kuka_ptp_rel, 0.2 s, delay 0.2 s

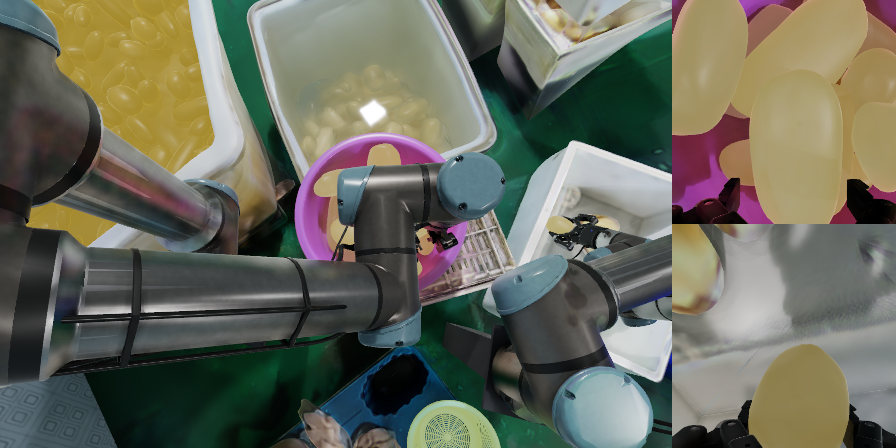R joints 30 11 79 -167 -59 -123, 465 -567 115, 34 43 -84, -85 52 -8, 68. L joints 14 -85 130 -131 -84 -23, 255 -45 714, 9 8 -99, 79 60 12, 87. Camera 81 12 1414, 17 16 -97, 22 -97 -12

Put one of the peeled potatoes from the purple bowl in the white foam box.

R: PTP_REL {A1 0.04, A2 0.17, A3 -0.28, A4 0.16, A5 0.05, A6 0.05}
R: GRIP(33.2)
L: PTP_REL {A1 0.02, A2 0.13, A3 0.08, A4 -0.24, A5 0.00, A6 0.05}
L: GRIP(83.6)
